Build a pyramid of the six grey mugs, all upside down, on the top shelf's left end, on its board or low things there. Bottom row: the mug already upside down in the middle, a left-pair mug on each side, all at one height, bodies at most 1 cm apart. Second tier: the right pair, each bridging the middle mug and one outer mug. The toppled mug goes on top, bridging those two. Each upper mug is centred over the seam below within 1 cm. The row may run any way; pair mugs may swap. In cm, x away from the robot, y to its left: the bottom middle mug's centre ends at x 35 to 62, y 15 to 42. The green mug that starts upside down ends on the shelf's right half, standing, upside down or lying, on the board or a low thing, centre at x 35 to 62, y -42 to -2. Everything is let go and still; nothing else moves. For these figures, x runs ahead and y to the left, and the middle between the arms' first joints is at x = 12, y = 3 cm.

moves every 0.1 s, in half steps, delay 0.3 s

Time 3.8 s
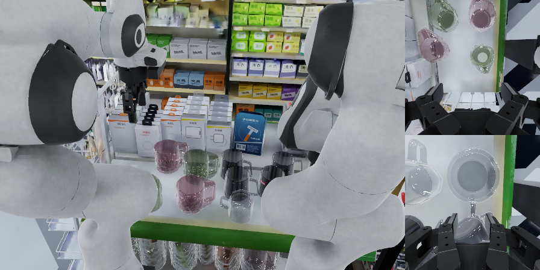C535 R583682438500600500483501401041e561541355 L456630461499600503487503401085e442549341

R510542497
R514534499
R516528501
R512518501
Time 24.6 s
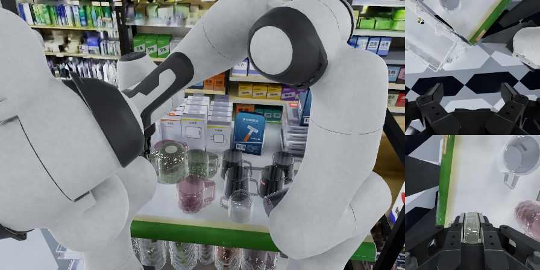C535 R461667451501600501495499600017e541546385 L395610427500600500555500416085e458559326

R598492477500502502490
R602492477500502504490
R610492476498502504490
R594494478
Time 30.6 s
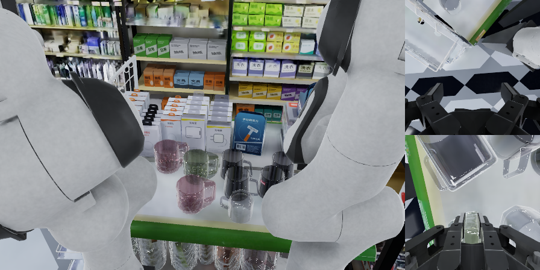C535 R587692439500600500523500597017e568541370 L395610427500600500555500416085e458559326

hold
hold
hold
hold
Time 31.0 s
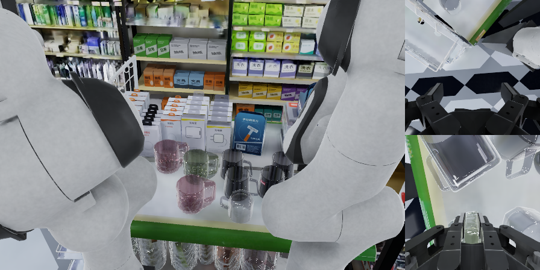C535 R587693438499600500522500597017e568541370 L395610427500600500555500416085e458559326

R500506500
R500514500
R500522500
R500528500
R500530500
R502532500
R502524500
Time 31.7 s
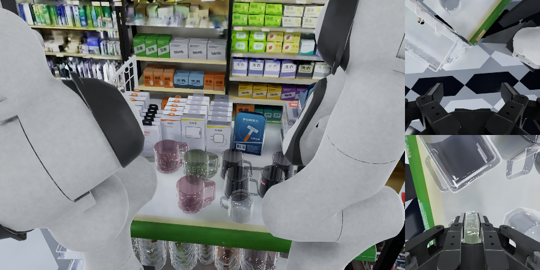C535 R587694438499600501523499597017e568541372 L395610427500600500555500416085e458559326

R502516502
R502508504
R504504504
R504504504498500498521
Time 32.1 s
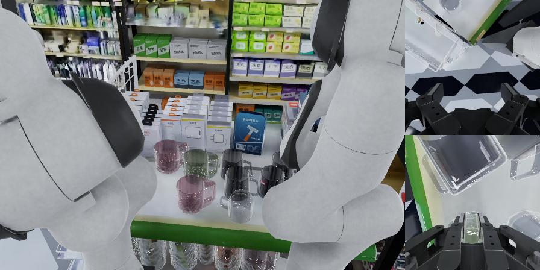C535 R586698438499600501523499597017e568542377 L395610427500600500555500416085e458559326

R504502504498500498521
R504502504498500498521
R504502504498500498512
R502480504
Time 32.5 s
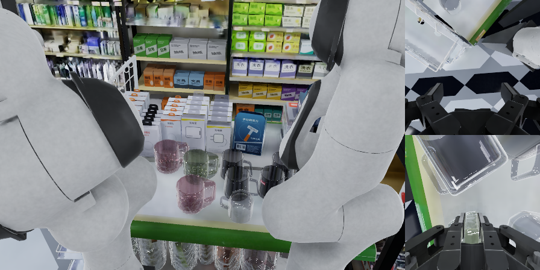C535 R586698438499600501523499597022e568542378 L395610427500600500555500416085e458559326

R500460502
R500432498
R500406496
R492374497502510502500
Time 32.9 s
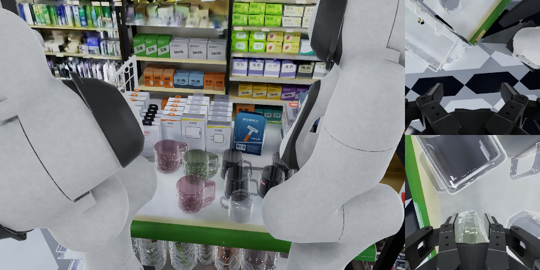C535 R587698439500600500521500598038e568542377 L395610427500600500555500416085e458559326

R484350497504516502500
R460370504504530502500
R445400509504542500500
R433440510502552500500
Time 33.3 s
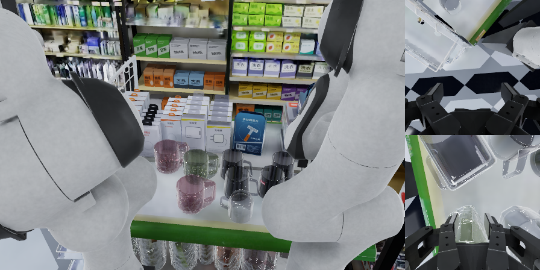C535 R587688440500600498522502597038e568541366 L395610427500600500555500416085e458559326

R427472512498558500500
R423488515496560502500
R423494517494560503500
R426496521494560501500
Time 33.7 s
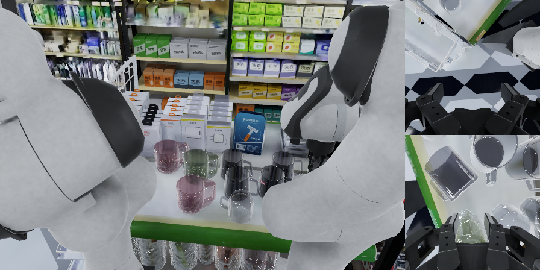C535 R580674444499600502540499591038e567542350 L395610427500600500555500416085e458559326

R428496524494560501500
R430498526494560501500
R430498528496560502500
R430498530496560502500
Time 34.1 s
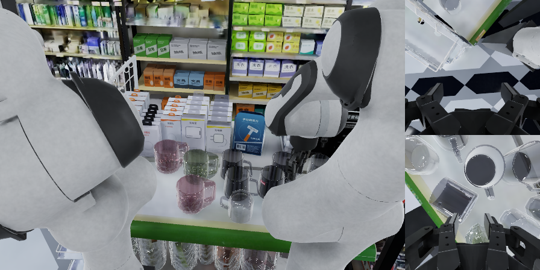C535 R569674447498600502565500576038e565541352 L395610427500600500555500416085e458559326

R428498530496560502500
R429498532496560500495
R427500533498560500495
R427500533498560500500
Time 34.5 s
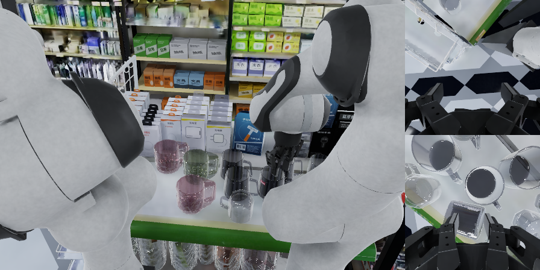C535 R559674451497600501583502555038e562541357 L395610427500600500555500416085e458559326

R427500533498560502500
R429500534498560502500
R429500534498562502500
R429500534498562502500
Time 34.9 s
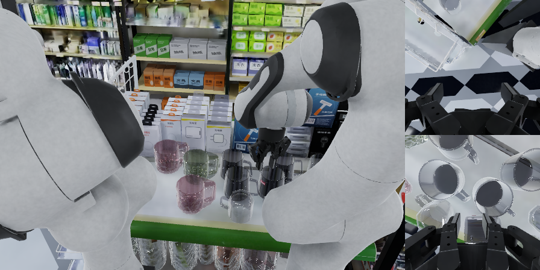C535 R548674456498600501596502529033e560540362 L395610427500600500555500416085e458559326

R427500535498562502500
R427500535498560502500
R429498534498558502500
R446498527500544502500
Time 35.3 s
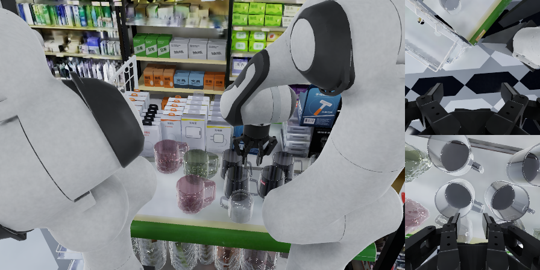C535 R538674461497600501600503501033e557541368 L395610427500600500555500416085e458559326

R456504522500538502500
R464510519500536502500
R467512517500532502500
R471510515500526500500
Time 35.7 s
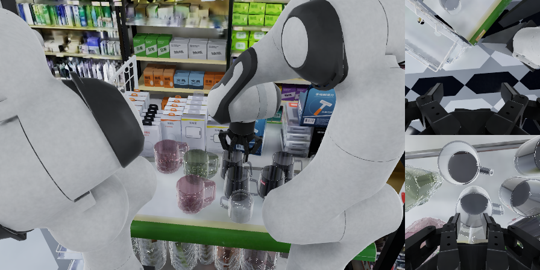C535 R528674465497600501597503477033e555541373 L395610427500600500555500416085e458559326

R479512510500520500500
R487514507500514500500
R494514505500508498500
R498516504500506498500
